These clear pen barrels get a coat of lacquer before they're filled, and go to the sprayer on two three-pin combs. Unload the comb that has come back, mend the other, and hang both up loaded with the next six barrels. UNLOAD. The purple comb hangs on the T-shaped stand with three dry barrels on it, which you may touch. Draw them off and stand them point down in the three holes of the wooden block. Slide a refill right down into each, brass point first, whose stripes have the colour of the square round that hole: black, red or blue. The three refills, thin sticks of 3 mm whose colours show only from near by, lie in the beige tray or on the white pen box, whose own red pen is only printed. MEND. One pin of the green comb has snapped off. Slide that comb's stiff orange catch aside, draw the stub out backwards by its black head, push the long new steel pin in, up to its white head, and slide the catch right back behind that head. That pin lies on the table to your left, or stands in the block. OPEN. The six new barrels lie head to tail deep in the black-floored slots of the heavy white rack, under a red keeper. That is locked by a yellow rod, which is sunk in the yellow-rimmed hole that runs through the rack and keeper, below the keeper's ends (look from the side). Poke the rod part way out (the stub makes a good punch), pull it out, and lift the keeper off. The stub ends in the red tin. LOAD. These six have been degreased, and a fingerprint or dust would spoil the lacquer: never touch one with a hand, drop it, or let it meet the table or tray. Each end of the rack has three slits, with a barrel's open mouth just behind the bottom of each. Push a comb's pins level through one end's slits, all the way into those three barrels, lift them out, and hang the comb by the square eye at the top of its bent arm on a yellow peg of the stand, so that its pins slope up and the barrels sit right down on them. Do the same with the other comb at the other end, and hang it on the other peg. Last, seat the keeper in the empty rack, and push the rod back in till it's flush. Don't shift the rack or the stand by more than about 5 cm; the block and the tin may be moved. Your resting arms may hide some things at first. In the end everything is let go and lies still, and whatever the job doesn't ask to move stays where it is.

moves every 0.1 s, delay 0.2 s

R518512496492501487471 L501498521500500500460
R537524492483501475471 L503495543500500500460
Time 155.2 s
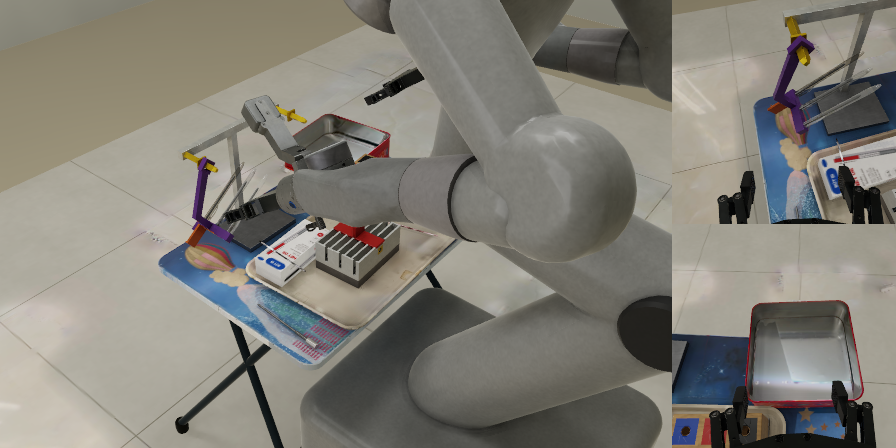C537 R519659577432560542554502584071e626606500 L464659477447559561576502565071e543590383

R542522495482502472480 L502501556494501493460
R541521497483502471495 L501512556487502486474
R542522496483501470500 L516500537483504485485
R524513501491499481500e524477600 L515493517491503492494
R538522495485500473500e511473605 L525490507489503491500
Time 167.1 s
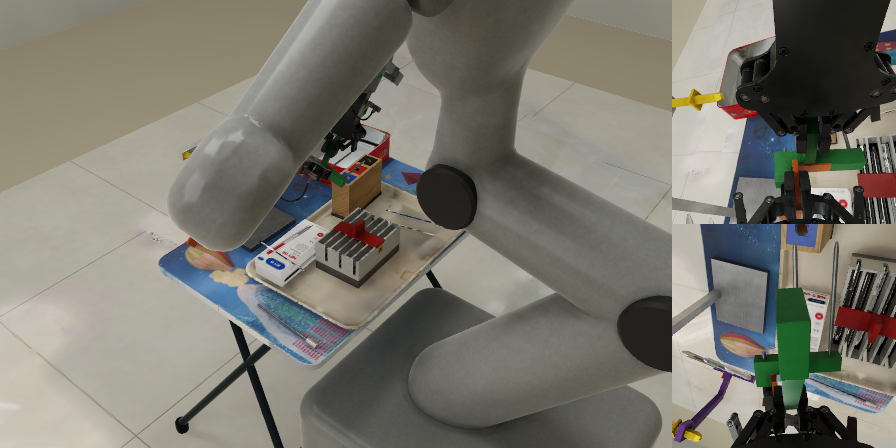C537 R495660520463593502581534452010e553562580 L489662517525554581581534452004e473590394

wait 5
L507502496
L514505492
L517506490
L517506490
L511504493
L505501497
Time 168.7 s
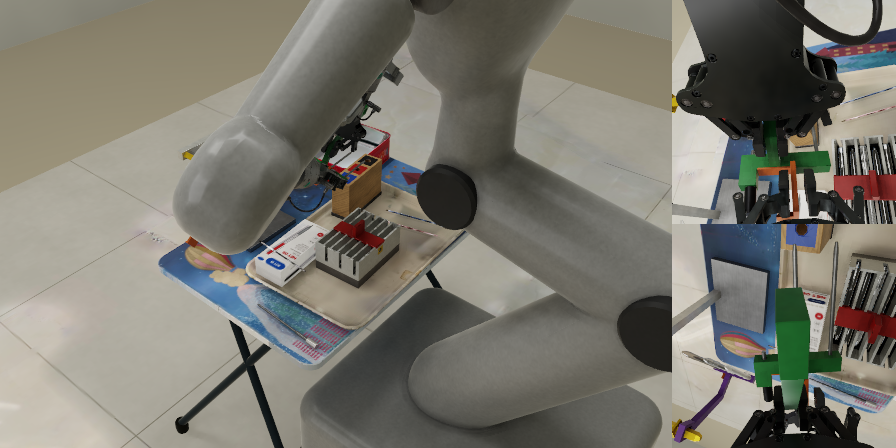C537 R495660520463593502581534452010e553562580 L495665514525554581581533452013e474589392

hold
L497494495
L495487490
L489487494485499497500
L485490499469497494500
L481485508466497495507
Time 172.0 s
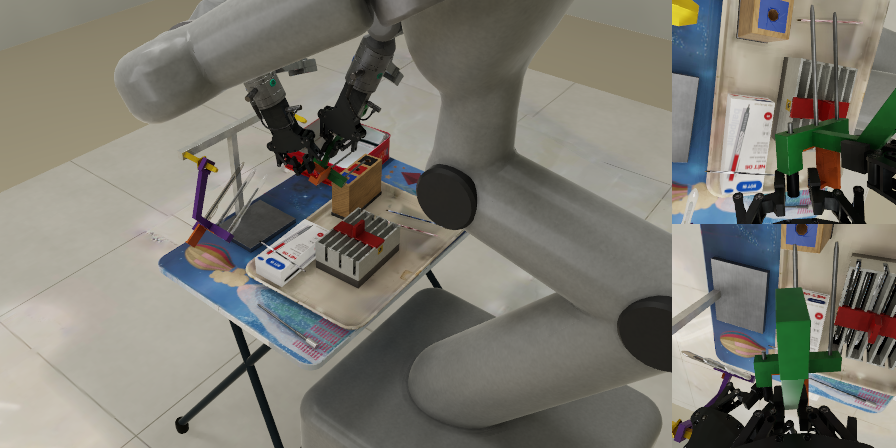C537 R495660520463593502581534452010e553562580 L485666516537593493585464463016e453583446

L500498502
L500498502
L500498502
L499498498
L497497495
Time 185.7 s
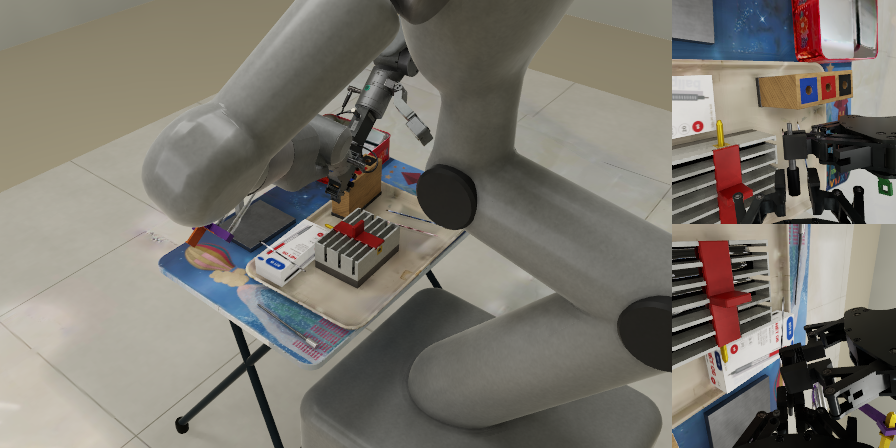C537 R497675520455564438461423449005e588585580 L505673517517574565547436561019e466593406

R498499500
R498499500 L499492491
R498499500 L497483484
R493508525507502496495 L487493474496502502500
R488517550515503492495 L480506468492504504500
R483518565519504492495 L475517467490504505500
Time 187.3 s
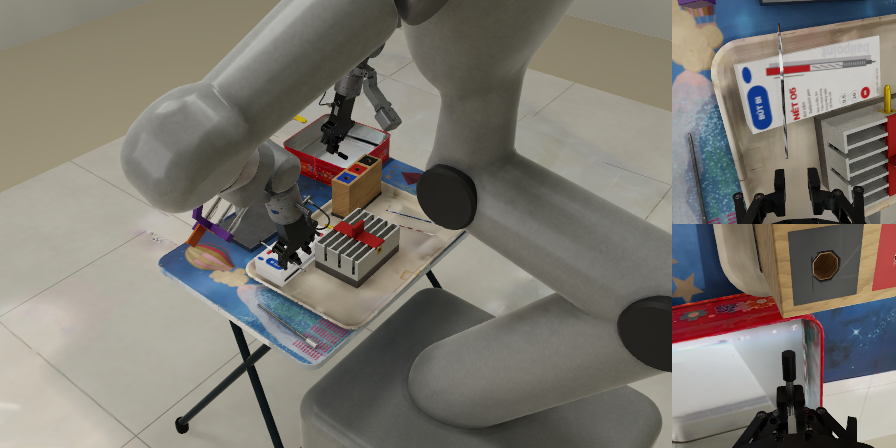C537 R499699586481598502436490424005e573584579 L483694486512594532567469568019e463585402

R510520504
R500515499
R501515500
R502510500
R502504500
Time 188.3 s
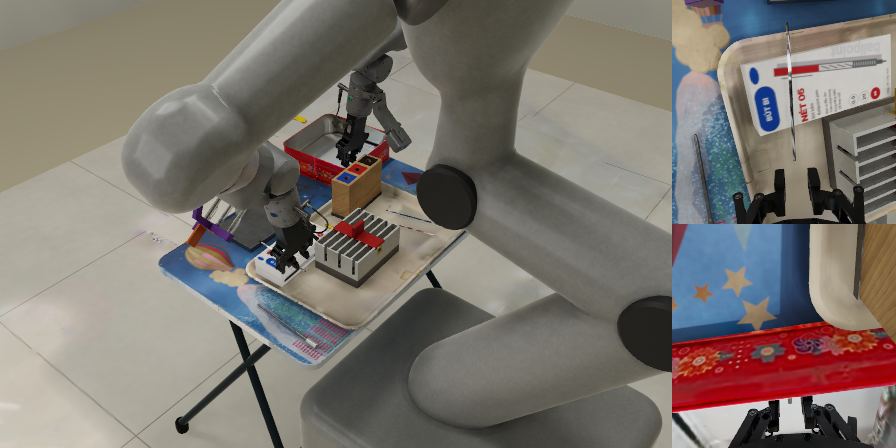C537 R506710591487598511434499424020e572588576 L483694486512594532567469568019e463586403

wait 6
R501485499 L501510504500500500495
R502470499 L503520507500500500495
R495459481500499500500 L506520507
R490457461 L506518504
R485464443498497501500 L504514504
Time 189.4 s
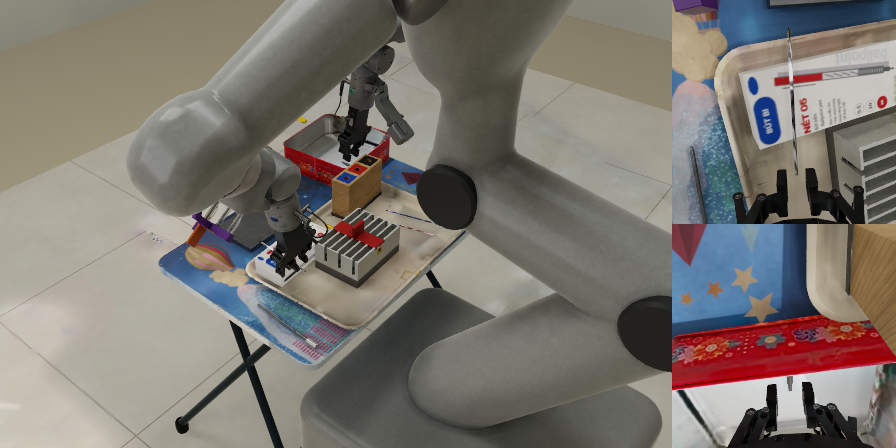C537 R507701588489599512434502425021e575585578 L483700489511594532567469568015e464589405

R486471441498497500500 L504512503
R486477437 L504506501500499499493
R485480434498498501500 L503503499500499499493
R488486432498497500500 L502501499500500499487
R489489432498497500500 L502500499500500499492
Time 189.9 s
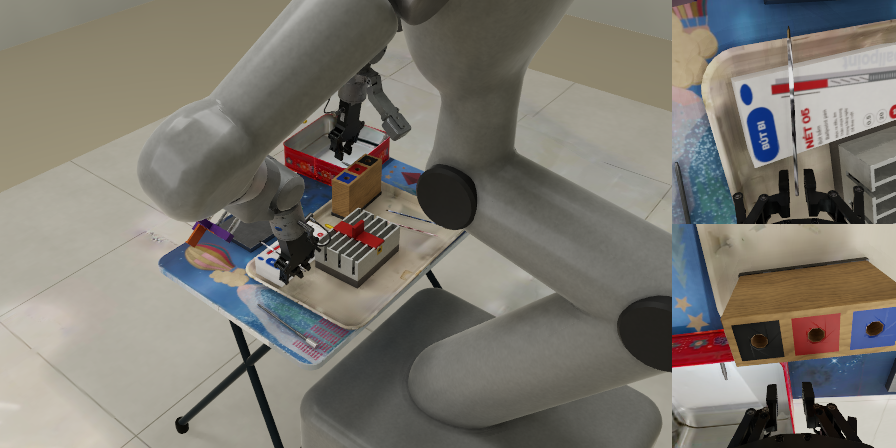C537 R501687559489599510436501423021e573585578 L483704490511594532566469568008e465593408

R490495430498497500500 L502500499
R492500430498498499500
R495516434498497499500 L500500502
R497528440498497499500 L497500504
R501521466 L495499506
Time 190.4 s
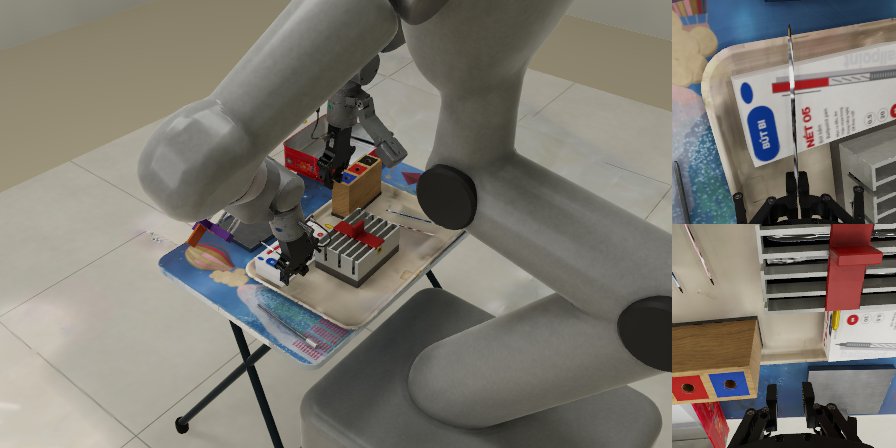C537 R496686526489599508439499420021e563592570 L484704490512594532566469568002e465593409

R501507487e488497496 L494499506
R500501502e492492504 L497499504
R498499503 L499499502
L501499501500500500514
L501499501500500500513
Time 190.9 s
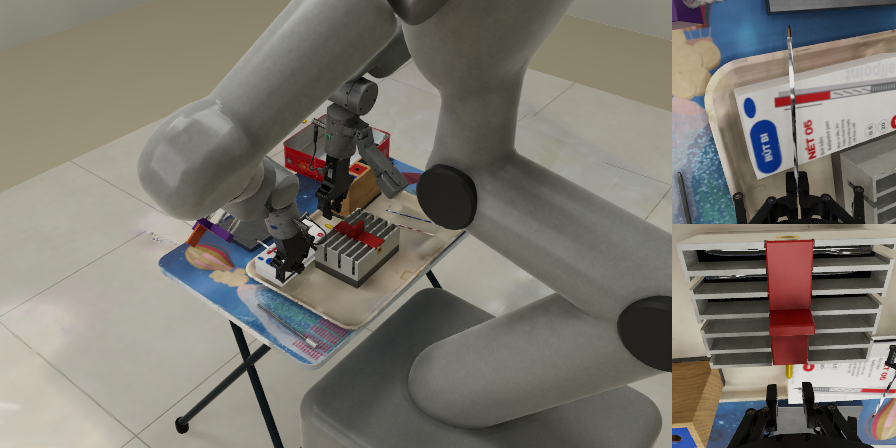C537 R496692518490599507440500420021e557595563 L482704492512594532566469568002e464593410

L501499501500500500510
hold
L501499501
L501499502
L501499502
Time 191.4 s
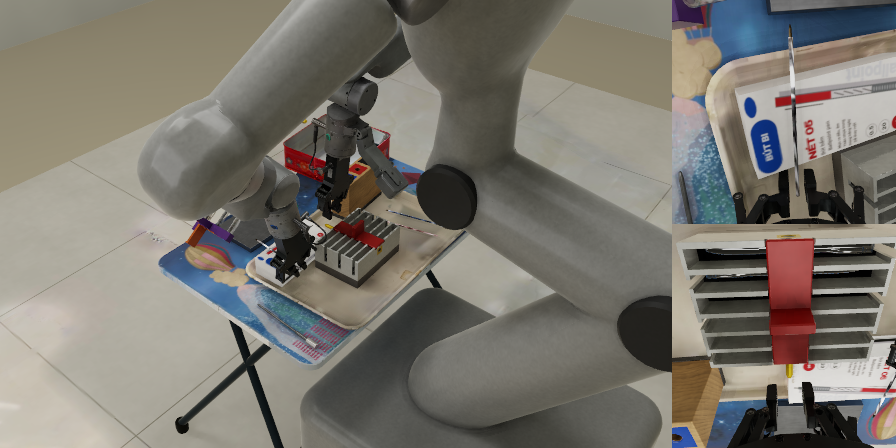C537 R496692518490599507440500420021e557595564 L482704492511594531567470568013e464592408

L501488496
L500477490
L503477466506499512509
Re492492503 L508481445511497524509
Re490490503 L526494424509497526506e529483449
R498499503 L528501424508496526500e533497463
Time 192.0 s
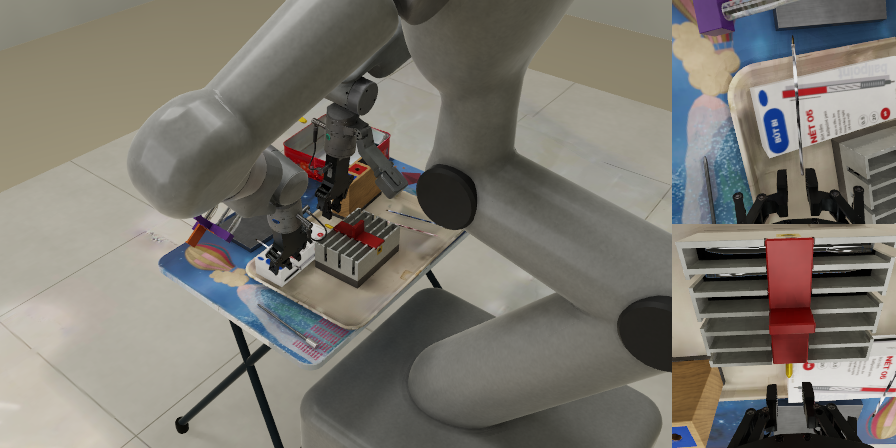C537 R496692517491599506440499420021e557594564 L480695482491591541571477567020e468588400

L529515425508495526500
L527525427507496527500
L522520455502498514500
Re495495501 L514511481
Re495495501 L500501498
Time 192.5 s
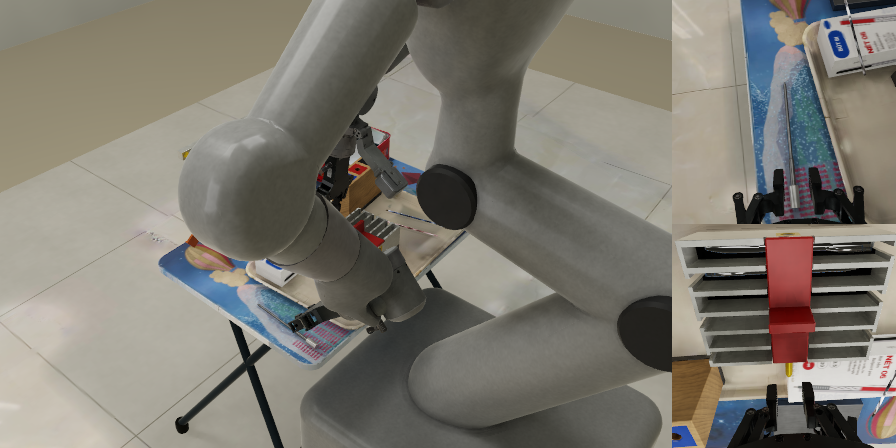C537 R496692518490599507440499420021e555592565 L490700451451571551572499569021e481591388

R499499502
hold
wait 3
R498514500500501500500
R496528501500502500500
R499529501
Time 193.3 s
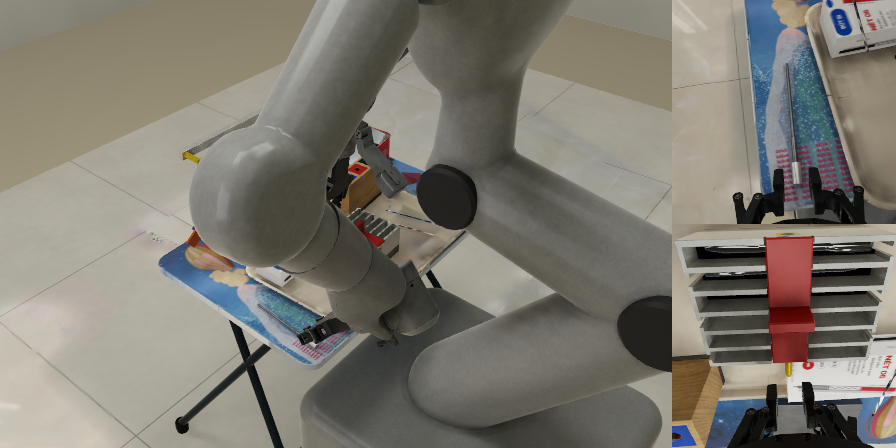C537 R495693518489599507440499420021e553591564 L490700450451571551572500570021e483592387

R501522501
R501511500
R502504499
R501501499500500500486
R501501500500500500486
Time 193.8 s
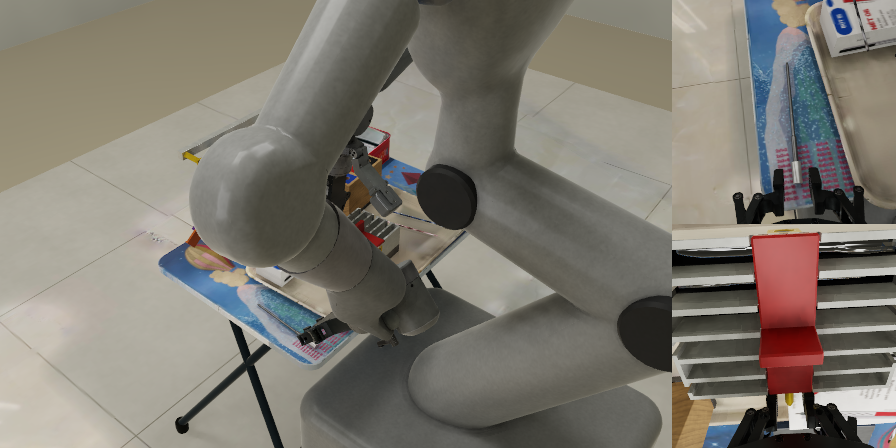C537 R494702518490599507439499421021e552594560 L490700450451571551572500570021e483592387

R501501499500500500491
hold
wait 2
R498501502
R495501504
R489500508
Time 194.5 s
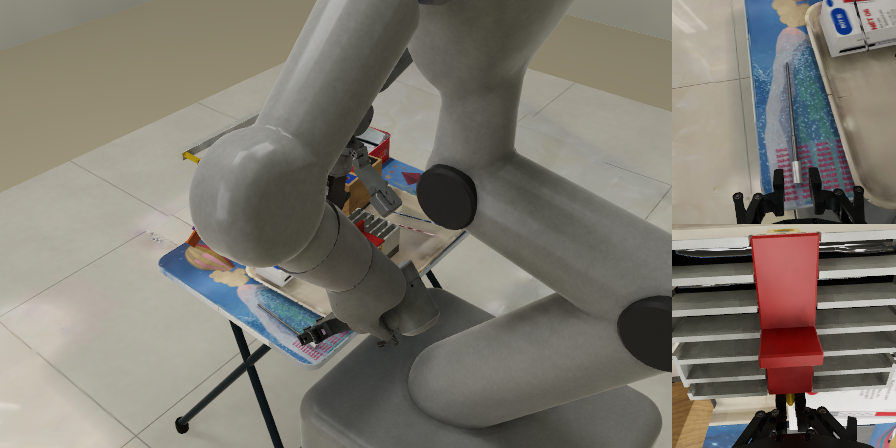C537 R494702519490599507439499421007e552594560 L490700450451571551572500570021e483592387

R484499512
R486499511
R494498505
R498499501
R498499501
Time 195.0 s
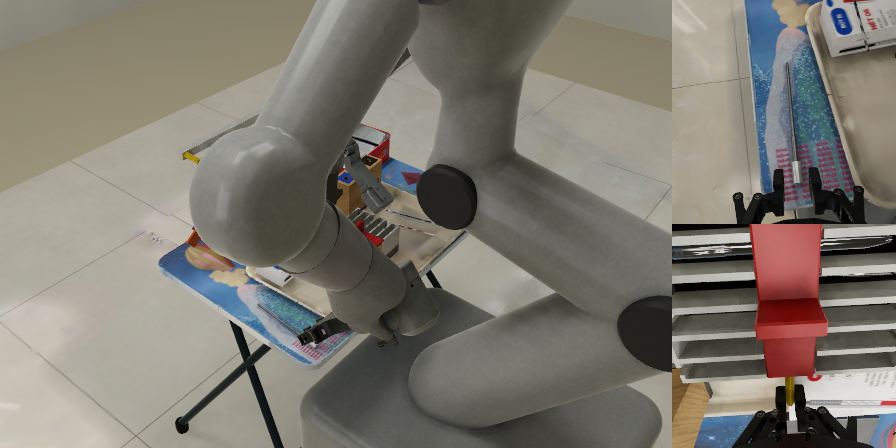C537 R491702521490599507439499421007e551594560 L490700450451571551572500570021e483592387

R498499501
R498499501
R498499501
R498499501
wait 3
R493500505
R486500511
R478499517
R475499520
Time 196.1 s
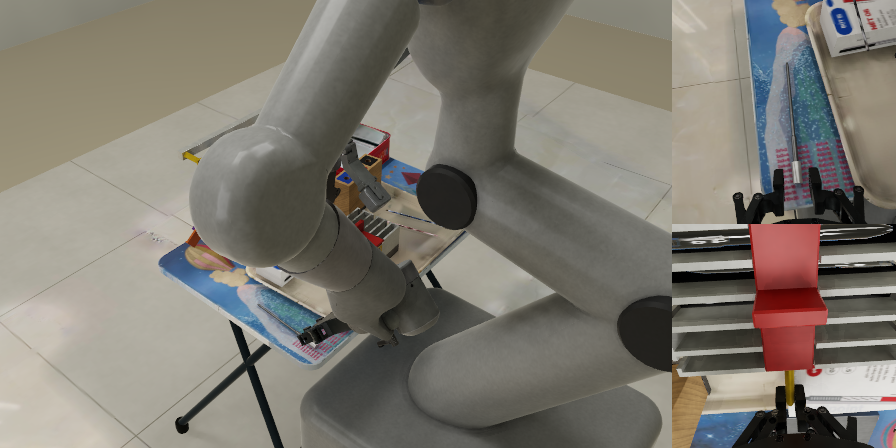C537 R488702523490599507439499421007e549593559 L490700450451571551572500570021e483592387

R478499517501501500493
R484500512501501500493
R493500504500500500494
R498500502
R496500494500497500494
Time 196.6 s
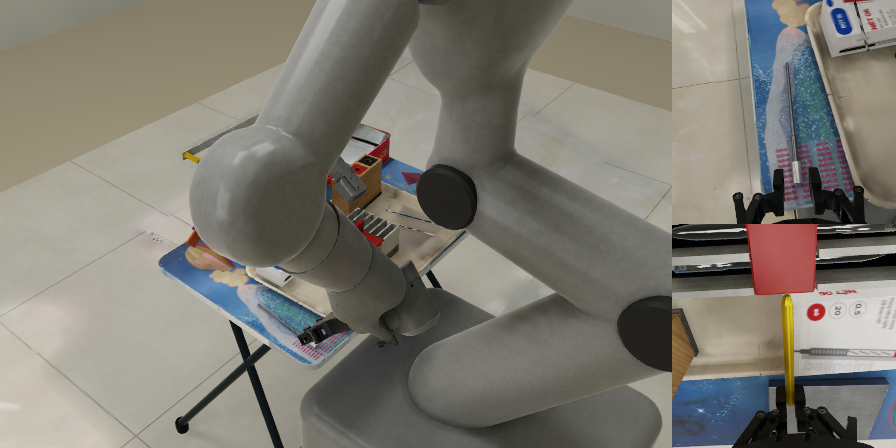C537 R479702530490599507439500421006e545592556 L490700450451571551572500570021e483592387

R491500488500495500494
R488500483500493500494
R489501484501493500494e493505484
R494505491501496500494e498507487
R501510495
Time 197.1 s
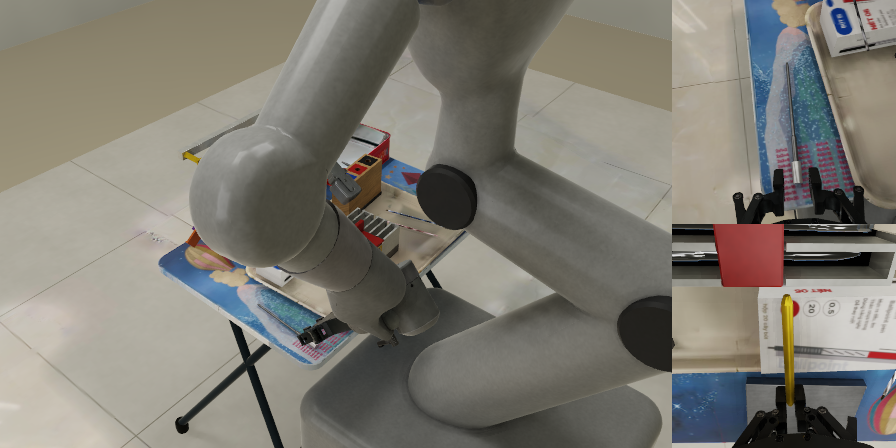C537 R474701525489599507446500416007e542592552 L490700450451571551572500570021e483592387

R503508500
R502504499
R502502498500500499514
R503502499500500499509
R503502499500500500507
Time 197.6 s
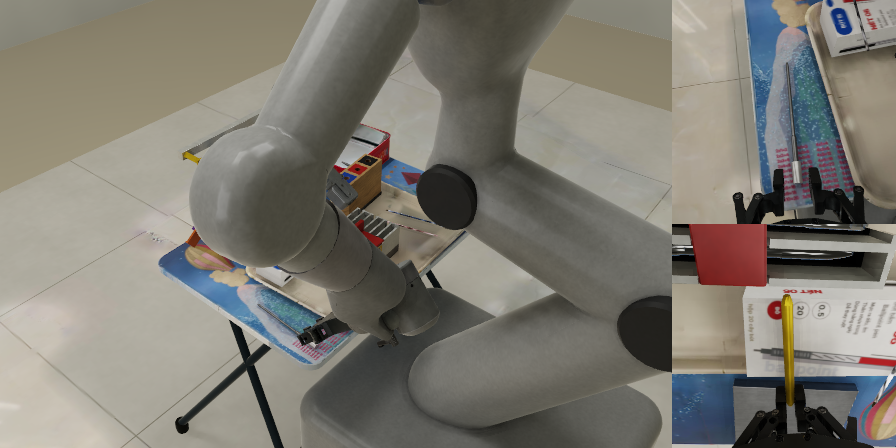C537 R474703524489599506446500416008e541593549 L490700450451571551572500570021e483592387

R503502499
R503502500
R503502500
R503502500
R502502500
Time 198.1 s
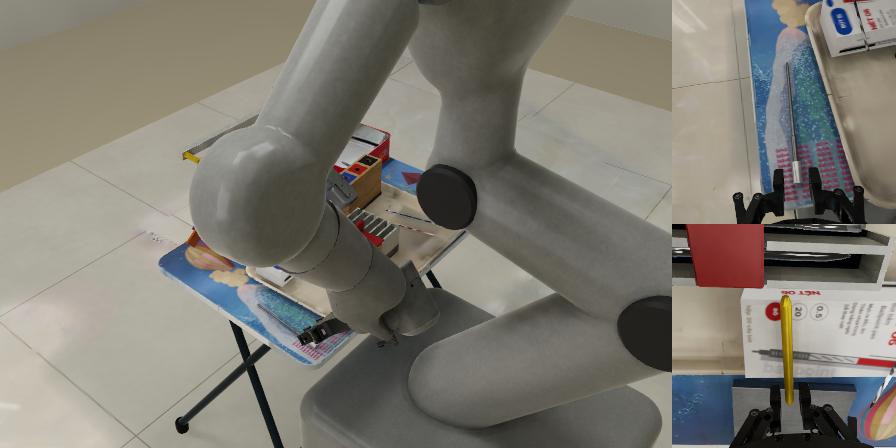C537 R474703524489599506446499416015e541593550 L490700450451571551572500570021e483592387

R502502500
R502501500
R502501500
R502501500
R502501501
R502501501
R502501500
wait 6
R501491499
R502480498
R517468490496502496529
R534462482493503493529
R545468477493503492520
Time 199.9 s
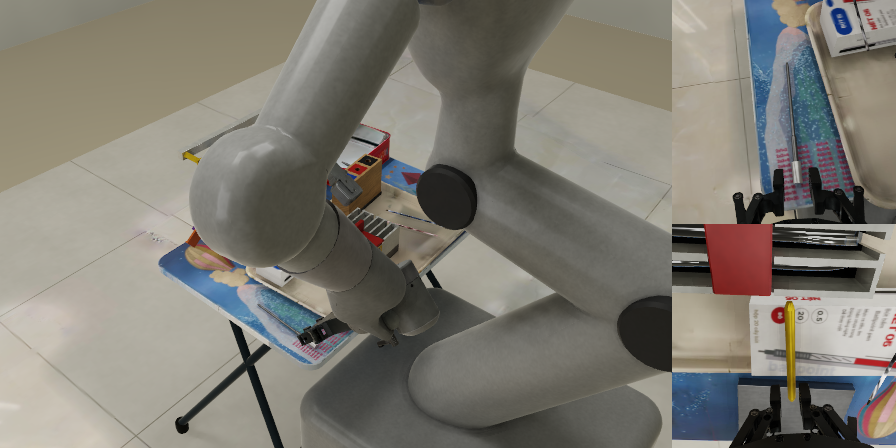C537 R479697522493600505445500416024e544593554 L490700450451571551572500570021e483592387

R550475476493504491500
R554486474492504490500
R555493475492504491500
R533497485496502495500e507495510
R511499494e496492505
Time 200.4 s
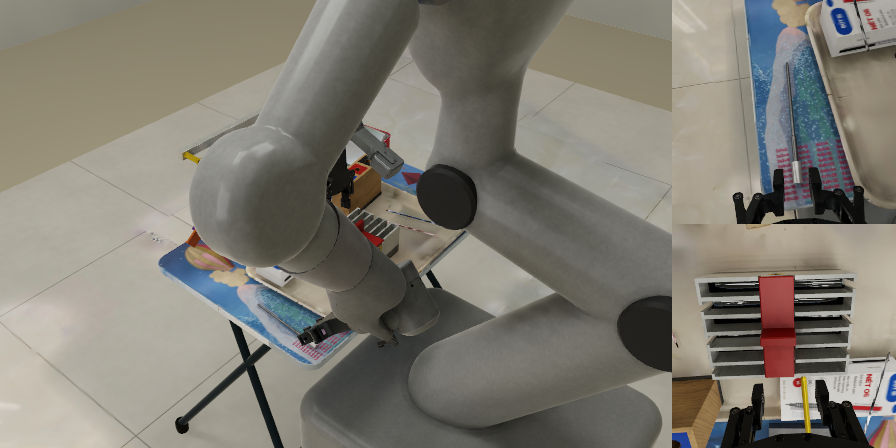C537 R505687510509599493439500420043e553592564 L490700450451571551572500570021e483592387

R497498502
R498498499
R498499499
R498499499
hold
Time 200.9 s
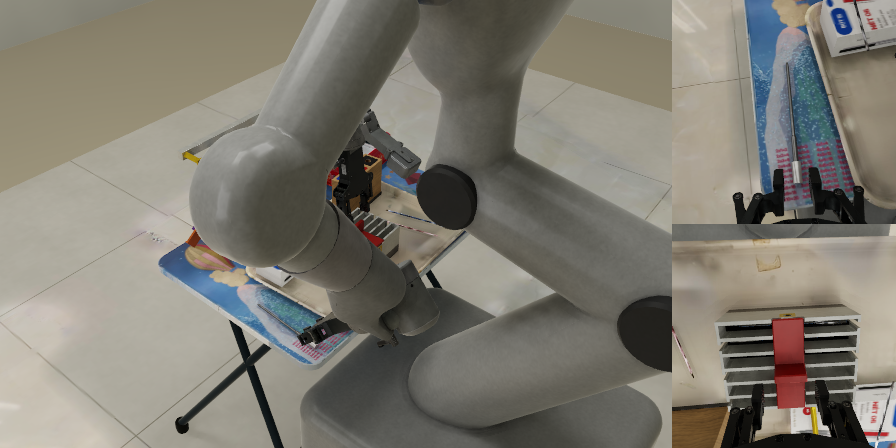C537 R508686509511599492439500421043e554591565 L490700450451571551572500570021e483592387

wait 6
R501512499
R502524498
R506525497
R506519498e493499495
R503510499500500499460e492496499
R499503503501500500460
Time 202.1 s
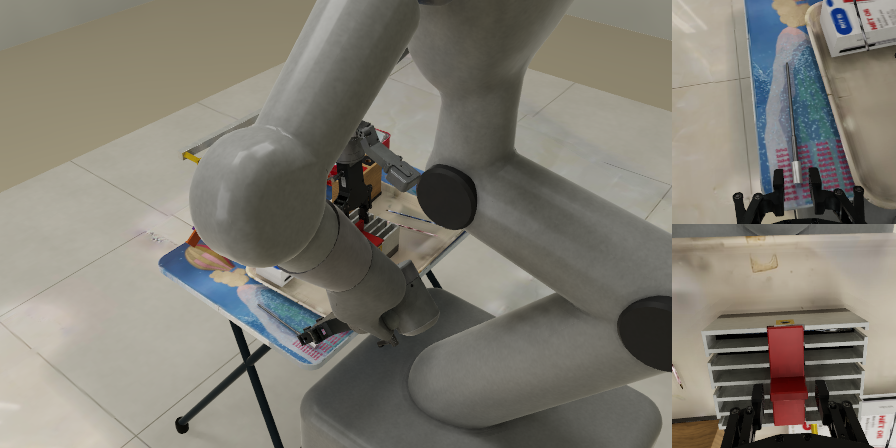C537 R509695507511599491439499421043e554593563 L490700450451571551572500570021e483592387

R499500501500500500468
R500500501500500500471
R500500501500500500471
R500500501500500500471
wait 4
R500494501
R500488501
R499475500
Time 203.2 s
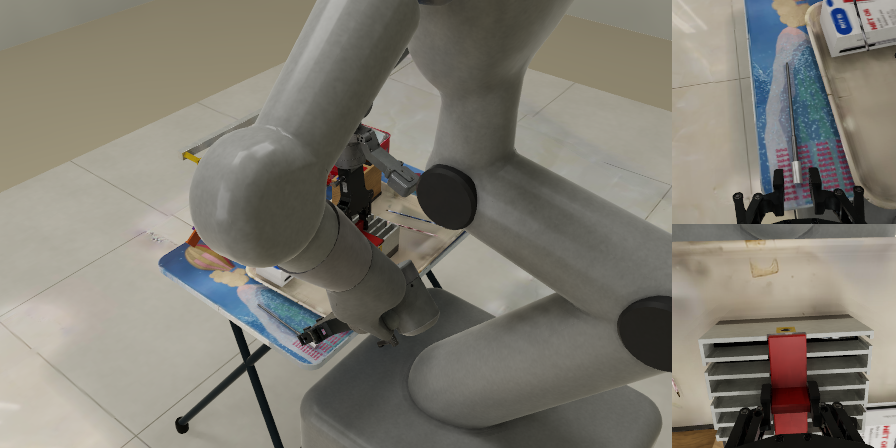C537 R509695508511599491439500420030e552590564 L490700450451571551572500570021e483592387

R498466499e494478514
R507467521500507501490e509471528
R517474546502513501490
R524483560502516500490
R523486557500516501490
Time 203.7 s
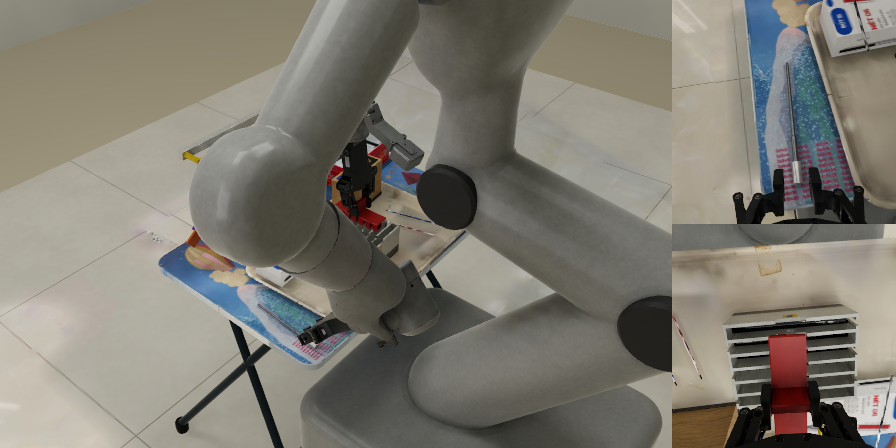C537 R512682516510599491432500427030e557582572 L490700450451571551572500570021e483592387

R521489559500517501490
R521490560501517501490e545473522
R520493560500517501490e542475516
R521496562501517500490
R521506562501517499490
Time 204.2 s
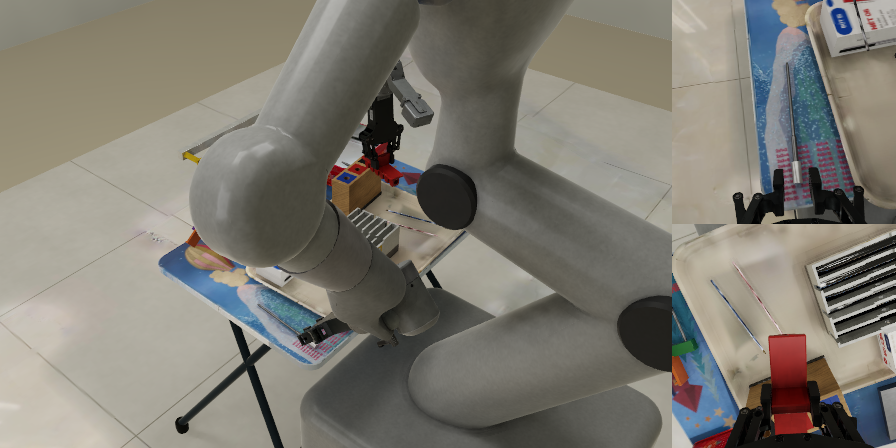C537 R523677545506599488414499449030e579572585 L490700450451571551572500570021e483592387

R519513560500517500490
R518527554500517500490
R518538548500517499490
R515549536499517499490
R511556527499517499490
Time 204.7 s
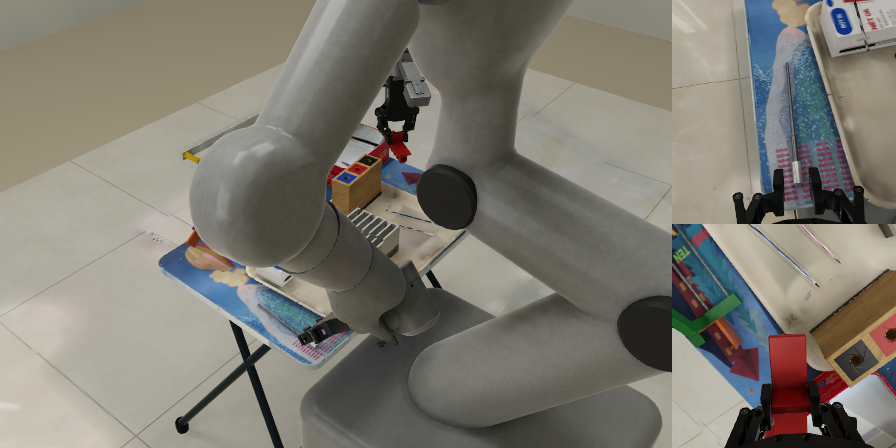C537 R532686573502599487403499477030e591569587 L490700450451571551572500570021e483592387

R507541511500509499490e492527490
R504523502e496518492
R500513497
R499513498
R499508498
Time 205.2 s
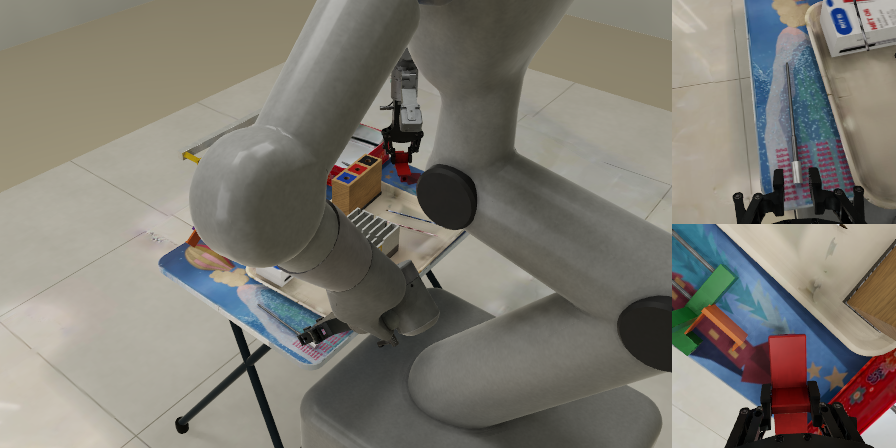C537 R535703581501599486400500491030e589578583 L490700450451571551572500570021e483592387

R500504498
R501501499499500500515
R500501498499500500515
R500501498500500500513
hold
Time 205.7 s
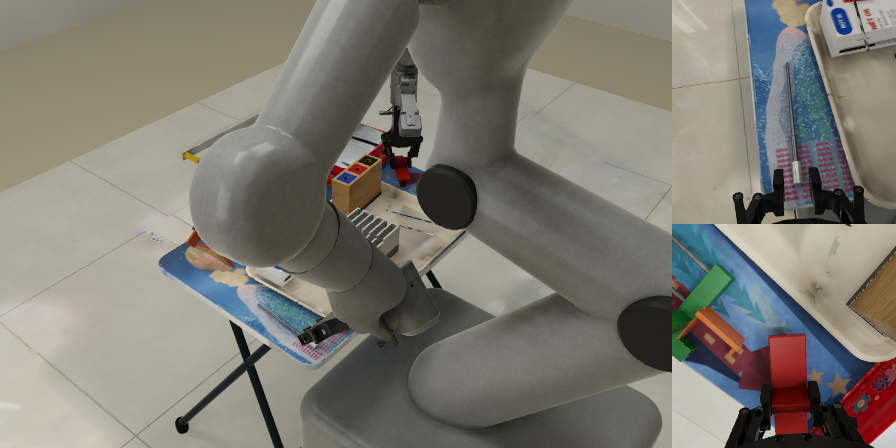C537 R535705581501599486400500491040e588579583 L490700450451571551572500570021e483592387

R500500498
R500500498
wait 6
R500487500
R500474500
R498462487505496503485
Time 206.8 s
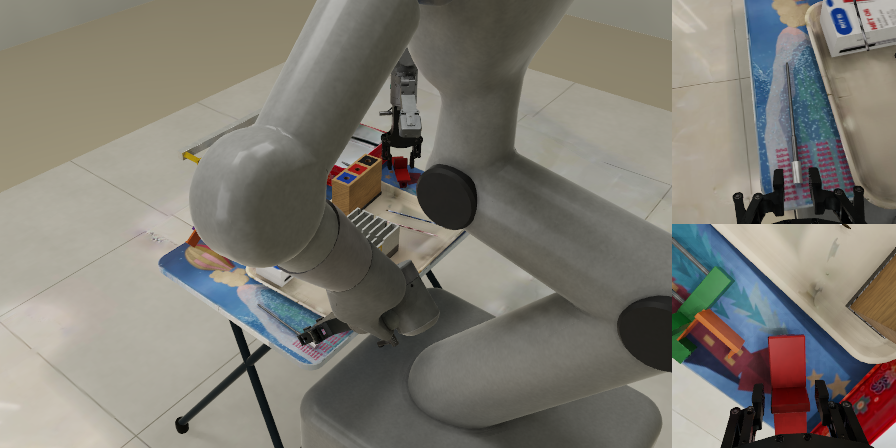C537 R536704580502599486400500491043e590577583 L490700450451571551572500570021e483592387

R499456473510492504485
R505456468510480504489
R507458476510471504500
R523486488507467502500
R538512495503466500500
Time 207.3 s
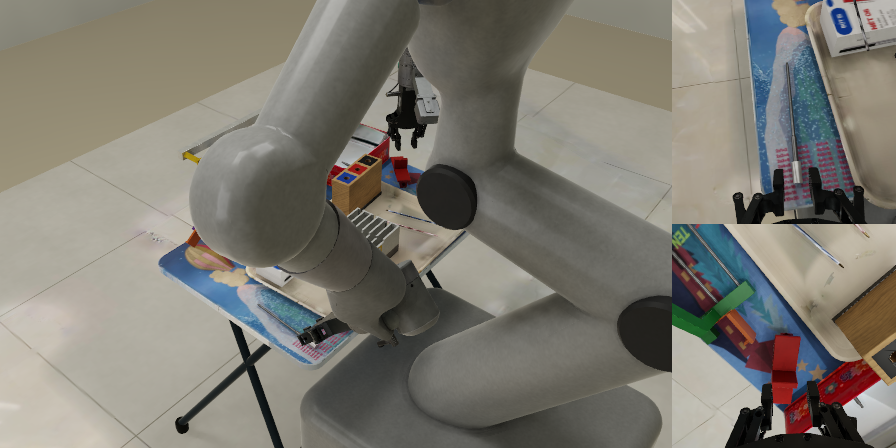C537 R537684571497600502406498465028e599569586 L490700450451571551572500570021e483592387

R550529496501471498500e520502495
R549534493500475497500e516507494
R532523493499487497500
R514509497499497498500
R502501501
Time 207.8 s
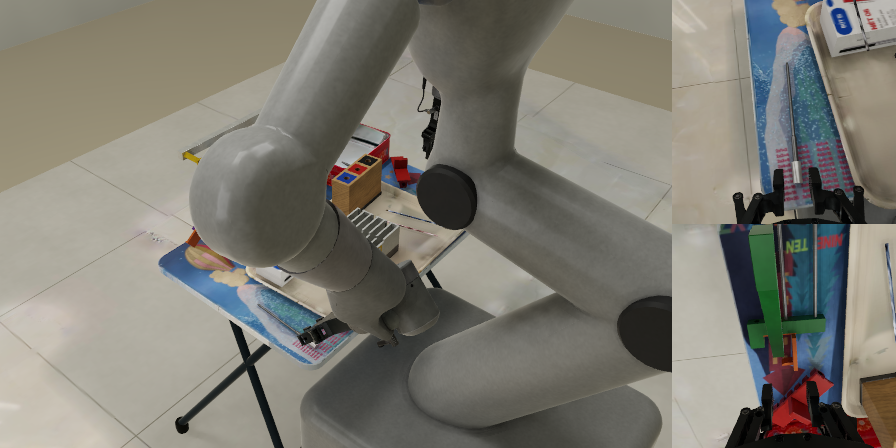C537 R555693568496600503433500426028e607566585 L490700450451571551572500570021e483592387

R502501501
hold
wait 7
R502511498500500500494 L499508503
R505522495500500500494 L498515505500499500500
R507522494500500500495 L496518508501498501500
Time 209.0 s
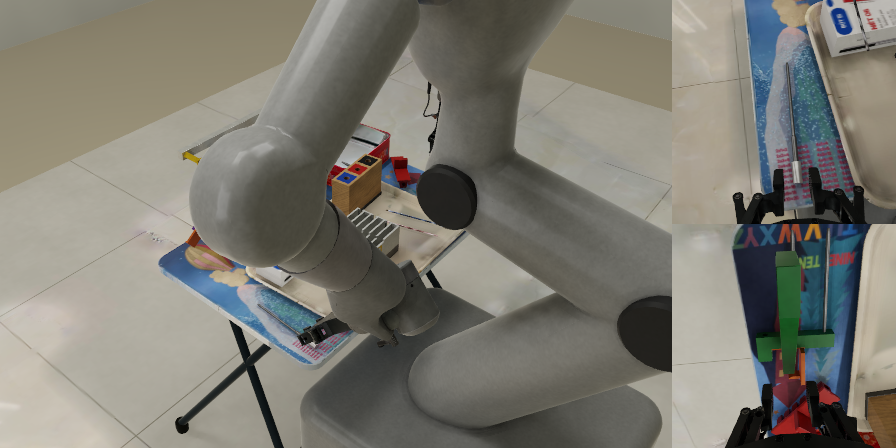C537 R555695568496600503433500426026e607568584 L490701450451571550572500570021e484593388

R506516495 L495518508
R503508498 L497515505
R500503499 L498512503
R499500500500500500478 L499509502
R499500500500500500478 L499506503
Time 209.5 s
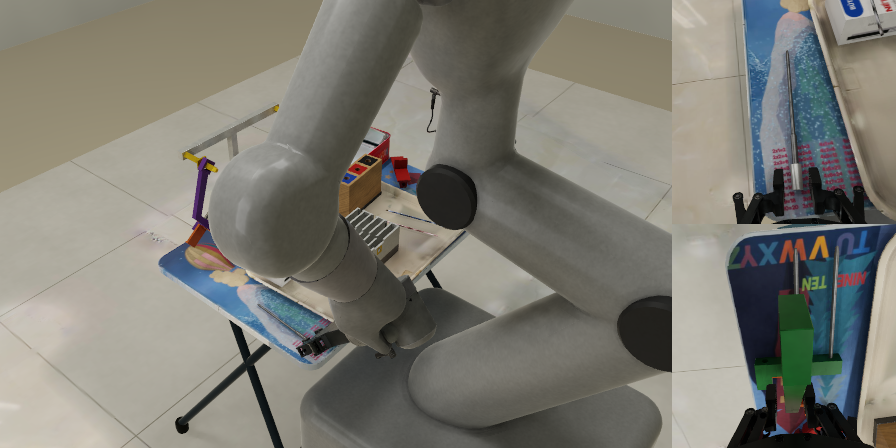C537 R557702567496600503433500426022e605571584 L489709452450571550571500571021e487598391

R499500500500500500488 L499503502500499500479
R499500500500500500491 L499501502500499500479
R499500500500500500491 L499500502500499500488
R499500500500500500491 L499500502500500500491
R499500500 L499500502500500500491
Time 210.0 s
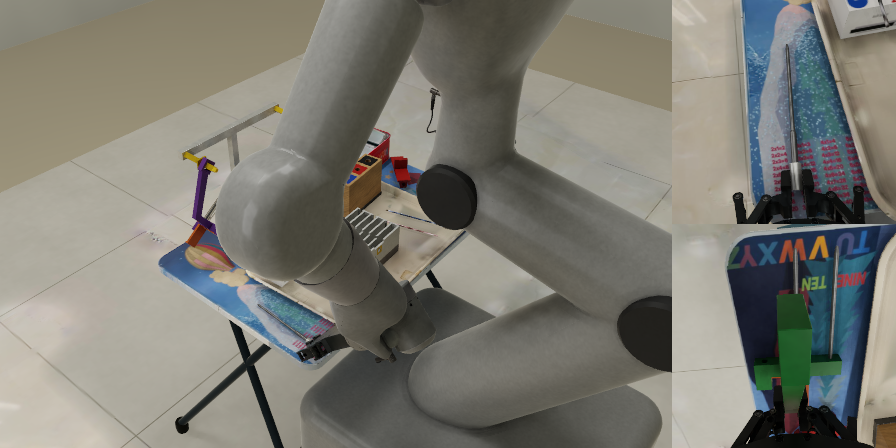C537 R557702566496600503433500426010e604571584 L489711452450571549570500571009e488600392

R499500500 L499499502500500500491
R499500500
R499500500
R499500500
R499500500
R499500500
R499499500
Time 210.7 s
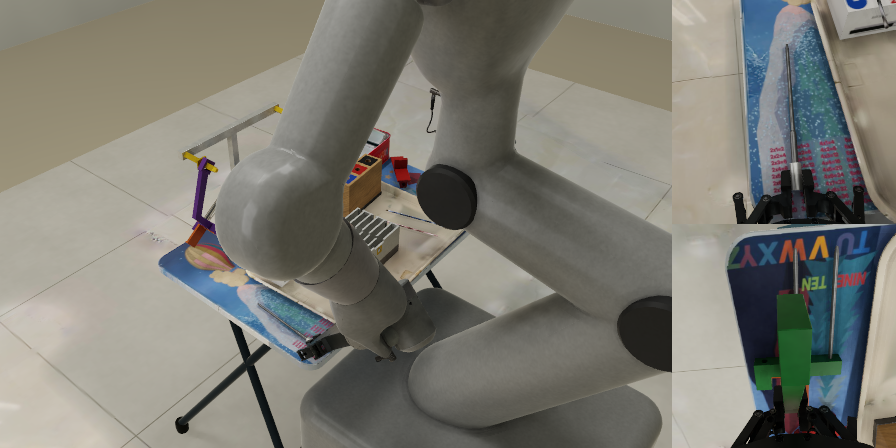C537 R557702566497600503433500426010e605570584 L489711452450571549570500571009e487599392

R499499500
R499500500
R499487500 L500491500
R499475500 L500482500
R485462493500485503491 L500467500
R471456484500471507491 L501456500
R461460474500466508491 L494452510496512491491
R458468470500465508491 L487452520491523482491
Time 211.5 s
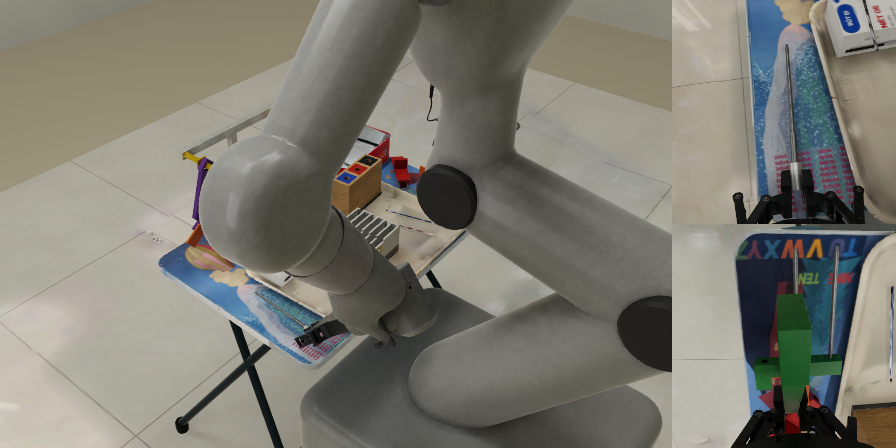C537 R553689563493600502450498413010e606566585 L488699452449571549570501571009e481589388

R452473466501464509491 L473448527491527482491
R452475466502465509491e477506504 L473448532494528482491
R452476464503465509491e473507503 L470449534496528482491
R451477464504466510491 L468449534497528482491
R451477464505465510491 L468450536499528482491
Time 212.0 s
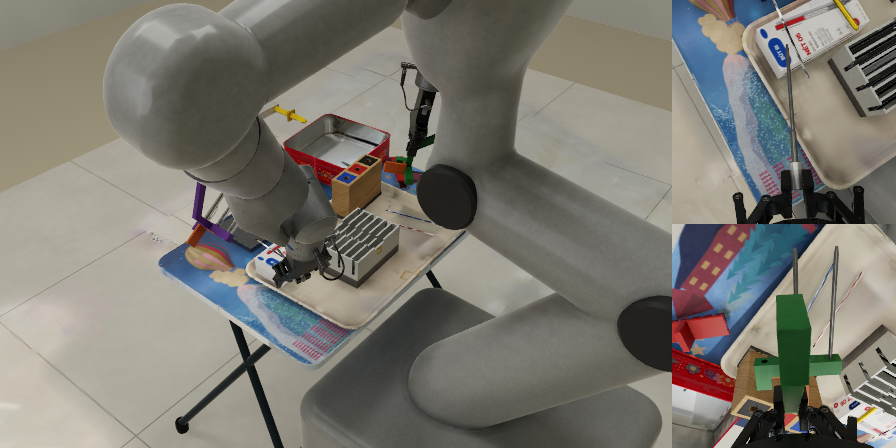C537 R532676547480598496512499401010e597565587 L483677464505588547592477532009e468563383

R452477465506465510491 L469455536501526483491
R471485479503480506491 L477472526501515491491
R472485479504480507491 L483478528502514490491
R482491486504486505491 L493485518501512490491e490524520
R471485478505480507491 L486477531503516487491e482530538
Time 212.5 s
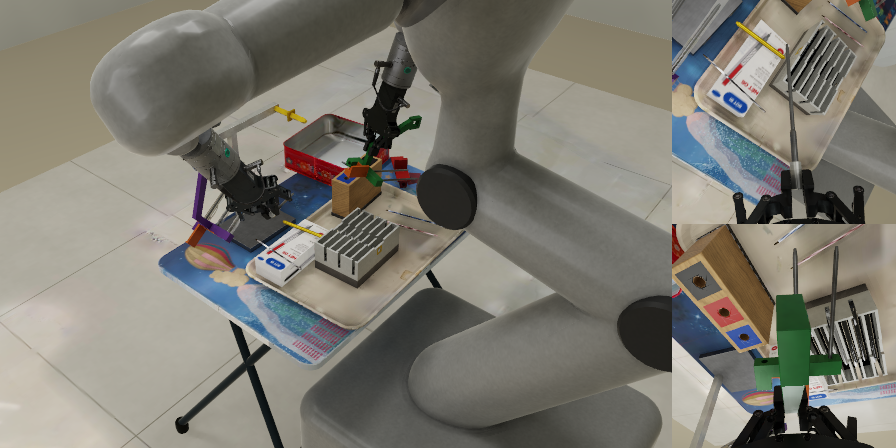C537 R513668533470595492558511419010e580564587 L474658476548581535587451495009e462563389

R463480472508472509491 L495485518501512490491
R452474467510466512491 L493492515502504497491
R472484481506480507491 L498500502
R490493495502494503491
hold
